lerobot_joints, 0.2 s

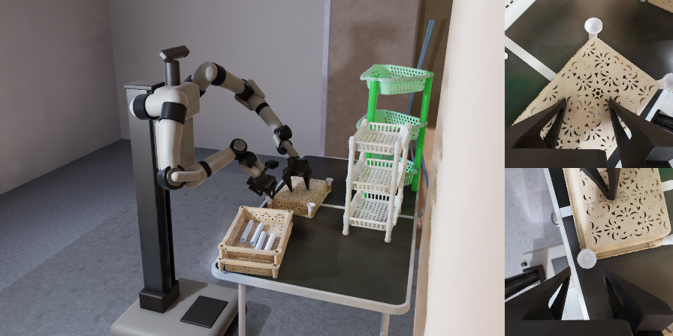R joints -10 28 -51 -130 -28 72 -54, 358 47 74, 12 45 -88, 97 -26 0, 52. L joints -43 59 -66 -96 43 20 -20, 458 185 64, 35 -47 -81, -80 -60 -1, 71. Camera 918 -1653 842, -32 88 -34, 94 34 0
{"right_j1.pos": -9.8, "right_j2.pos": 28.0, "right_j3.pos": -51.2, "right_j4.pos": -130.2, "right_j5.pos": -28.5, "right_j6.pos": 71.9, "right_j7.pos": -54.0, "right_grip.pos": 58, "left_j1.pos": -42.9, "left_j2.pos": 58.7, "left_j3.pos": -65.5, "left_j4.pos": -96.3, "left_j5.pos": 42.7, "left_j6.pos": 19.9, "left_j7.pos": -19.6, "left_grip.pos": 79}

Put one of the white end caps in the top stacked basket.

{"right_j1.pos": -8.6, "right_j2.pos": 26.0, "right_j3.pos": -51.6, "right_j4.pos": -127.2, "right_j5.pos": -29.2, "right_j6.pos": 69.5, "right_j7.pos": -52.3, "right_grip.pos": 59, "left_j1.pos": -42.8, "left_j2.pos": 58.6, "left_j3.pos": -65.6, "left_j4.pos": -95.8, "left_j5.pos": 42.6, "left_j6.pos": 20.4, "left_j7.pos": -19.6, "left_grip.pos": 79}
